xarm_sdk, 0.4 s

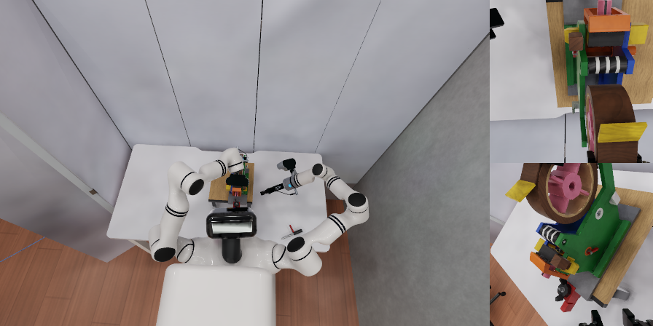R 336 -124 250, 0 66 -75, 53 -64 -56, 28. L 462 13 342, 53 -1 -85, 2 100 0, 40. Camera -178 -48 1465, 48 2 -88, 6 -100 0
right.set_servo_cartesian([336.4, -124.5, 249.5, -143.1, -20.5, 24.9])
right.set_gripper_position(440)
left.set_servo_cartesian([461.9, 12.6, 342.3, 179.9, 32.0, 179.0])
left.set_gripper_position(620)

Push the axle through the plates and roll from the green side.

right.set_gripper_position(447)
left.set_servo_cartesian([461.6, 12.7, 331.5, 179.9, 31.9, 179.0])
left.set_gripper_position(0)
